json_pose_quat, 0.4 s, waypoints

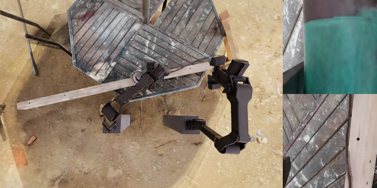R 350 -332 267, 70 -4 -72, -70 -24 -67, 82. L 381 3 114, 57 -12 -81, -82 -6 -57, 57. Camera 81 73 866, 19 1 -98, 1 -100 -1
{"right": {"position": [0.350, -0.332, 0.267], "rotation": [0.217, -0.725, 0.576, -0.309], "gripper": 0.082}, "left": {"position": [0.381, 0.003, 0.114], "rotation": [0.166, -0.680, 0.666, -0.258], "gripper": 0.057}}

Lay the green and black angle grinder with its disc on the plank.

{"right": {"rotation": [0.217, -0.725, 0.577, -0.308], "gripper": 0.084}, "left": {"rotation": [0.167, -0.682, 0.664, -0.257], "gripper": 0.086}}
